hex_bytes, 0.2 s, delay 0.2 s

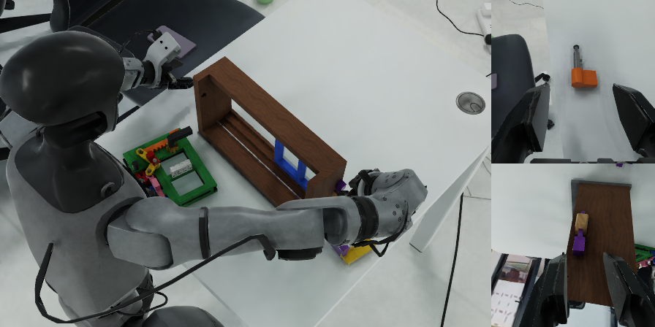R 178 903 538, -28 81 52, -75 16 -64, 32. L -131 1010 898, 69 54 49, 56 2 -83, 57. Camera 1054, 0 84 55, 100 0 0

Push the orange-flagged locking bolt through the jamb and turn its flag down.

8008008008008008009798047FA7FE80C80380B466
